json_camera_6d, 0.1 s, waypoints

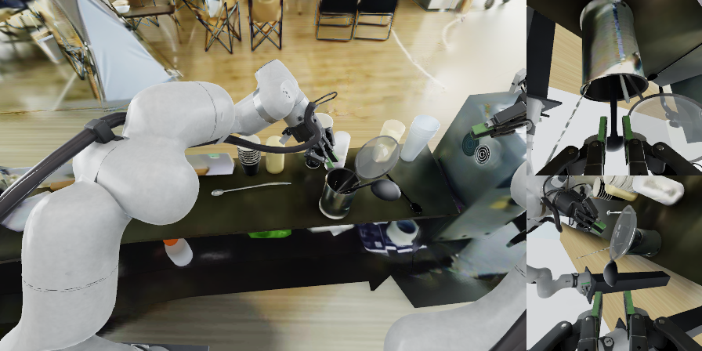R 564 -115 715, -87 31 39, 48 30 82, 28. L 212 -44 843, 60 73 34, 59 -69 43, 21. Camera 868, -2 -61 -79
{"right": {"position": [0.564, -0.115, 0.715], "rotation": [-0.141, -0.900, 0.413, 0.478, 0.304, 0.824], "gripper": 0.028}, "left": {"position": [0.212, -0.044, 0.843], "rotation": [-0.543, 0.062, 0.838, 0.587, -0.685, 0.431], "gripper": 0.021}}

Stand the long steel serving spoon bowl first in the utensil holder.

{"right": {"position": [0.564, -0.115, 0.715], "rotation": [-0.141, -0.902, 0.409, 0.474, 0.301, 0.827], "gripper": 0.028}, "left": {"position": [0.179, -0.044, 0.848], "rotation": [-0.700, 0.032, 0.713, 0.531, -0.645, 0.550], "gripper": 0.020}}
